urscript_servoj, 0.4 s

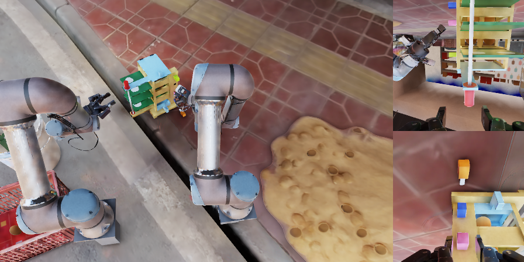R joints 84 -39 119 -212 -66 -22, 663 -131 281, 67 33 -67, -44 90 0, 34. L joints 94 -47 119 -104 -207 152, 569 232 427, 43 -87 25, 90 45 0, 52. Camera -335 -2 1546, 51 -13 -85, -14 -99 6
servoj([1.4595, -0.6869, 2.0716, -3.7027, -1.1597, -0.3916]) # right
rq_move(156) # right
servoj([1.6344, -0.8248, 2.0784, -1.8103, -3.6048, 2.6466]) # left
rq_move(103) # left

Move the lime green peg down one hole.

servoj([1.4692, -0.9393, 2.0979, -3.5034, -1.1664, -0.3707]) # right
rq_move(157) # right
